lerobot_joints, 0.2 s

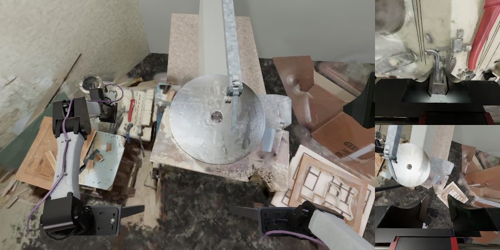R joints -19 69 91 -76 -22 -27, 246 -343 720, 64 17 -75, 26 -97 0, 53. L joints 12 195 127 -3 6 17, 455 397 20, 32 -4 -95, -10 -99 0, 25. Camera 61 16 1135, 31 -1 -95, 1 -100 1
{"right_j1.pos": -19.0, "right_j2.pos": 68.7, "right_j3.pos": 90.6, "right_j4.pos": -75.8, "right_j5.pos": -21.6, "right_j6.pos": -26.8, "right_grip.pos": 61, "left_j1.pos": 11.8, "left_j2.pos": 195.4, "left_j3.pos": 126.9, "left_j4.pos": -3.3, "left_j5.pos": 6.0, "left_j6.pos": 16.5, "left_grip.pos": 29}

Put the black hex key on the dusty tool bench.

{"right_j1.pos": -19.0, "right_j2.pos": 68.7, "right_j3.pos": 90.6, "right_j4.pos": -75.8, "right_j5.pos": -21.6, "right_j6.pos": -26.8, "right_grip.pos": 61, "left_j1.pos": 11.9, "left_j2.pos": 188.4, "left_j3.pos": 117.2, "left_j4.pos": 0.1, "left_j5.pos": 6.0, "left_j6.pos": 16.5, "left_grip.pos": 30}
